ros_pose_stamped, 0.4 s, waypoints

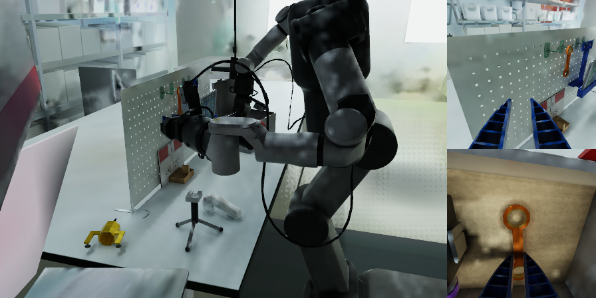R 356 -422 67, 2 13 -99, 12 98 13, 12. L 393 230 291, 77 -64 0, -64 -77 0, 25. Camera -49 1175 575, 27 -90 -34, -96 -29 0
right_pose: {position: {x: 0.3562, y: -0.4220, z: 0.0672}, orientation: {x: 0.063, y: 0.996, z: 0.064, w: 0.004}}
right_gripper: {position: 0.0118}
left_pose: {position: {x: 0.3931, y: 0.2303, z: 0.2908}, orientation: {x: 0.665, y: -0.242, z: 0.664, w: 0.241}}
left_gripper: {position: 0.0247}

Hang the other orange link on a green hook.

right_pose: {position: {x: 0.3552, y: -0.4203, z: 0.1406}, orientation: {x: 0.062, y: 0.996, z: 0.063, w: 0.004}}
right_gripper: {position: 0.0000}
left_pose: {position: {x: 0.3931, y: 0.2302, z: 0.2908}, orientation: {x: 0.665, y: -0.242, z: 0.664, w: 0.241}}
left_gripper: {position: 0.0257}
